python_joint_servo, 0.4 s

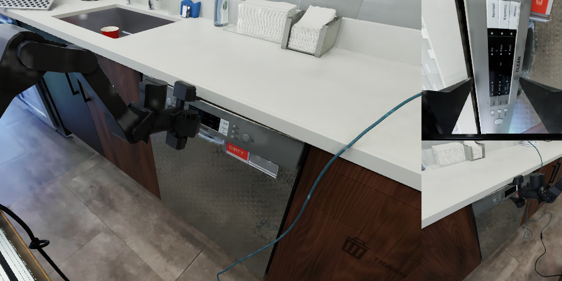R joints 3 142 71 53 3 91, 592 28 -82, 95 1 -31, -31 0 -95, 86. Camera 122 -410 332, 60 49 -63, 64 -77 1
arm.servo_j([0.058, 2.480, 1.237, 0.921, 0.045, 1.595])
arm.gripper.move(0.086)

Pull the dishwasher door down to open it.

arm.servo_j([0.057, 2.491, 1.238, 0.907, 0.042, 1.599])
